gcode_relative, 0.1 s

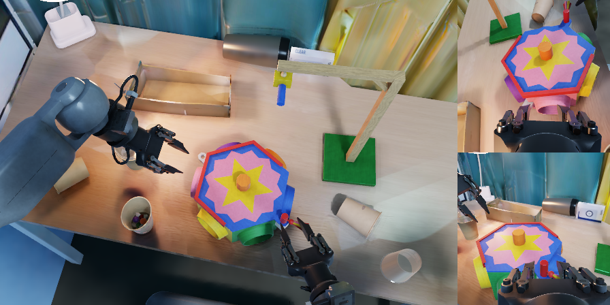R 396 -94 153, 78 41 -47, 46 -89 0, 38. L 497 161 146, 9 -58 -81, -98 9 -17, 46. Camera 120 -13 1089, 40 7 -91, 18 -98 0

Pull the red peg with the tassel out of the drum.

T1 G91 G1 X0.0 Y-0.5 Z0.0 A0.0 B0.0 C0.0 S37.4
T2 G91 G1 X9.2 Y-2.0 Z-5.5 A0.9 B0.9 C-3.5 S41.7
